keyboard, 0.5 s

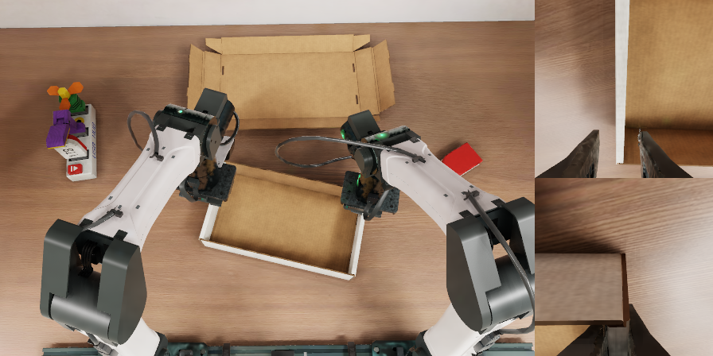R 182 847 250, 3 100 -9, 97 -5 -23, 9. L -121 788 259, -1 100 -8, 97 0 -24, 29. Camera 886, -1 94 35, 100 1 0

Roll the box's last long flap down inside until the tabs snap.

R> d32 r1 s3 x9 L> a47 r28 w22 i5 q5
